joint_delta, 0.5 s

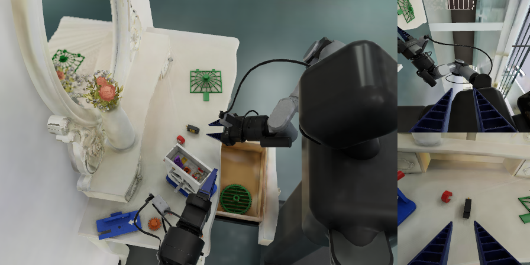R joints 2 -57 56 -126 47 66 1, 326 -277 67, 88 -13 -45, -8 -99 13, 38. L joints -80 77 -92 -101 16 -64 -57, 287 28 375, -22 -98 0, 0 0 100, 36. Camera 280 334 1124, 7 -49 -87, -99 -14 0

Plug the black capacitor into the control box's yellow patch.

R506534478517464511544500
